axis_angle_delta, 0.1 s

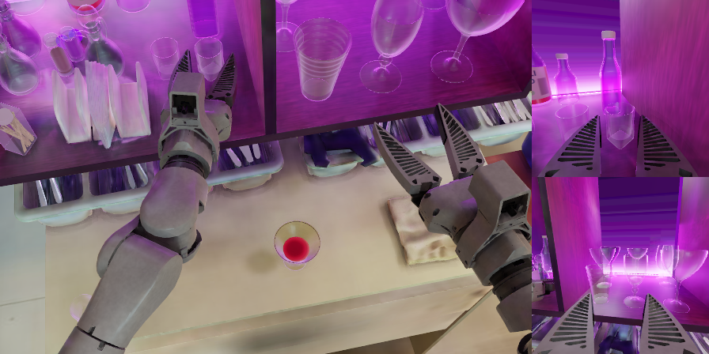R 461 -200 376, 99 14 -9, 14 -99 0, 86. L 688 53 316, 94 -27 -19, -28 -96 0, 63. Camera 66 87 985, 50 -10 -86, -20 -98 0

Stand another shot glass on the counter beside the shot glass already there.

right position: 0.0 0.0 0.0; rotation: -0.13 -0.74 -0.66 0.1; gripper: 8.8
left position: 0.7 -0.2 0.2; rotation: -0.57 -0.63 -0.52 0.8; gripper: 2.7
